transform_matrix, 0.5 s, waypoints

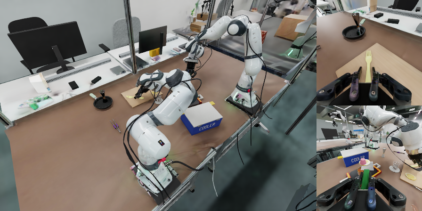R 377 -219 149, -55 75 -37, 81 59 0, 20. L 603 219 35, 47 47 -75, 69 -72 -2, 36. Camera -352 753 964, 55 -46 -70, -64 -77 0
right matrix: -0.221 0.806 -0.549 0.377 0.298 0.591 0.749 -0.219 0.929 0.002 -0.371 0.149; gripper: 0.020
left matrix: 0.554 0.690 0.465 0.603 0.509 -0.723 0.468 0.219 0.659 -0.022 -0.752 0.035; gripper: 0.036

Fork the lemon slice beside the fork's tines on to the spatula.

right matrix: -0.222 0.806 -0.548 0.376 0.298 0.591 0.749 -0.218 0.928 0.002 -0.372 0.149; gripper: 0.000
left matrix: 0.557 0.684 0.472 0.607 0.520 -0.730 0.444 0.216 0.648 -0.002 -0.762 0.028
